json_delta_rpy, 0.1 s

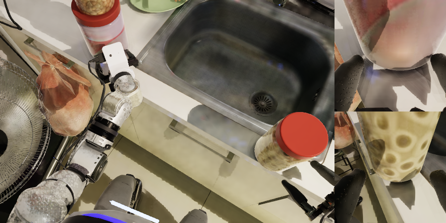R 278 -276 49, 57 76 -31, 79 -61 -2, 70. L 427 264 22, 68 66 -32, 70 -72 0, 78. Camera 73 -38 618, 39 15 -91, 36 -93 0

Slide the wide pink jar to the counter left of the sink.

{"right": {"grip": 0.92}, "left": {"position": {"x": 2.8, "y": 14.5, "z": -0.7}, "grip": 0.99}}
